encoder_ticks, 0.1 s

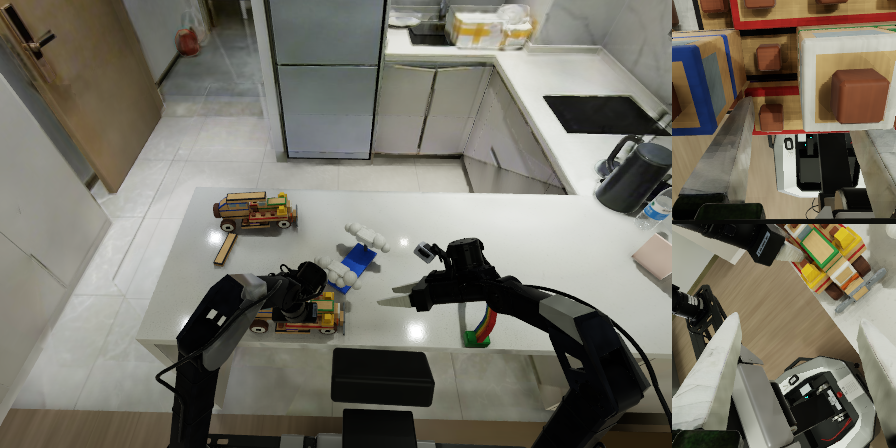R joints 23 102 -65 10 46 0, 312 -64 243, 14 85 -50, 70 -45 -56, 70. L joints -34 117 -69 29 10 -33, 320 161 89, 24 1 -97, 2 -100 0, 54. Camera -76 50 957, 64 2 -77, 4 -100 1
2306,3208,1310,2157,2570,2047,70,1665,3374,1260,2376,2165,1674,54

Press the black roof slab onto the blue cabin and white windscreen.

2306,3208,1310,2157,2570,2047,71,1659,3341,1224,2447,2165,1667,53
